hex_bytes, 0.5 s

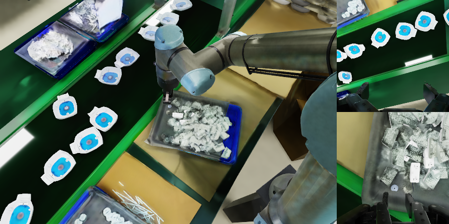R 2 706 437, 0 100 0, -8 0 -100, 31. L -495 353 -59, -27 89 38, -84 -2 -55, 88. Camera 776, 0 88 47, 100 0 0

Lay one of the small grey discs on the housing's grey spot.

8077E49C8800800800C41800800800800800800000
